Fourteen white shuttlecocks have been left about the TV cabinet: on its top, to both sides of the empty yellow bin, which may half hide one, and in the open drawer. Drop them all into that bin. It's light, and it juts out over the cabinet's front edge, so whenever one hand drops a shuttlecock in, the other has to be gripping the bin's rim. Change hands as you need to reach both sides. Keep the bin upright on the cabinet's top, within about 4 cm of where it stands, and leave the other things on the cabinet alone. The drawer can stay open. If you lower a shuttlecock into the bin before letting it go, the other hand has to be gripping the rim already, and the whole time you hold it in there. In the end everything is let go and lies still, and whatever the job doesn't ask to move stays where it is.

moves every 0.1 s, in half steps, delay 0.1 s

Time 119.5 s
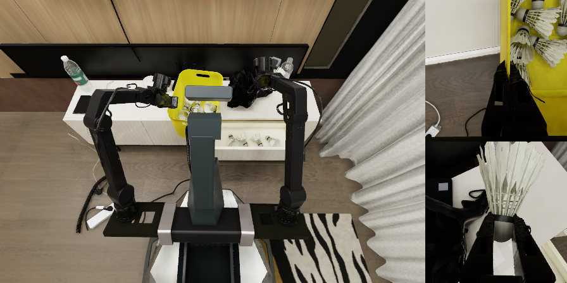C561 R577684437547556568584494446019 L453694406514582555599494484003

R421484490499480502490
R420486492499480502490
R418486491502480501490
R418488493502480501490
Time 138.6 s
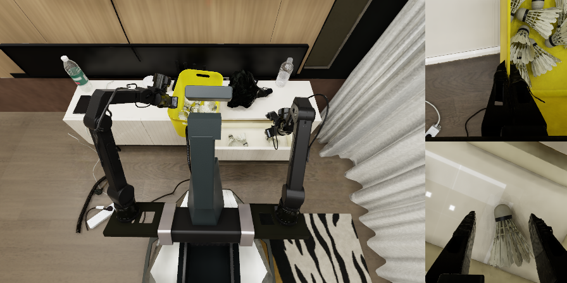C561 R583747399483587547593499536054 L453694406514582555599494484003

R510516495
R510516495
R508510496
R503504497
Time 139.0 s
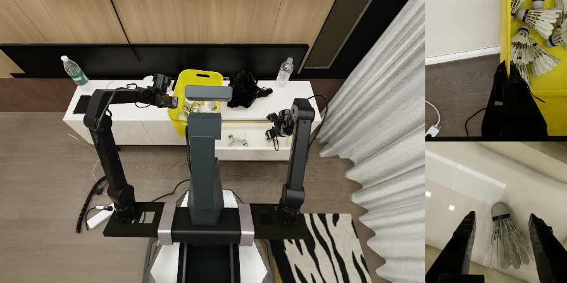C561 R585750398483587547593499536054 L453694406514582555599494484003

hold
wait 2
R501514498
R501528498
R501540496
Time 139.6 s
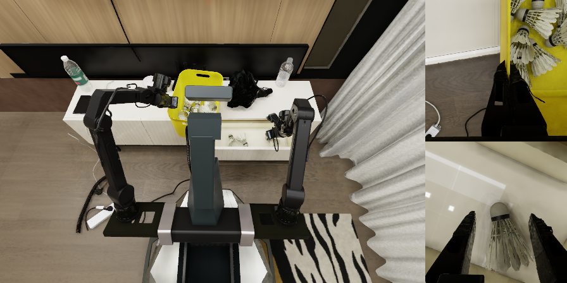C561 R585751398483586547593499536054 L453694406514582555599494484003

R500542494
R499536496
R501530496
R501524498
